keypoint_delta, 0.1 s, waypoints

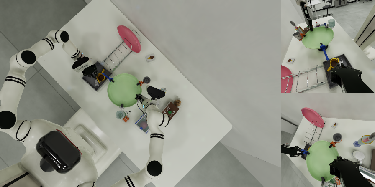R 15 1232 74, -24 90 36, 88 36 -32, 4. L -255 1274 200, 35 83 -43, -86 10 -50, 14. Camera 1354, 1 100 7, 100 -1 0

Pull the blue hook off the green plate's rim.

R500500500504502498496499501 L514433491502504502510506526
